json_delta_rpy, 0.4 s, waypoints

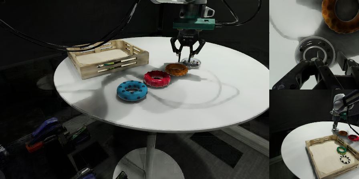R 756 27 21, 0 0 -100, -50 86 0, 37. Camera 166 -323 274, 55 65 -53, 75 -66 -2

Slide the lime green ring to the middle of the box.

{"arm": {"position": {"x": -1.8, "y": 2.0, "z": 21.4}, "rotation": {"roll": 0.0, "pitch": -0.2, "yaw": -0.4}}}
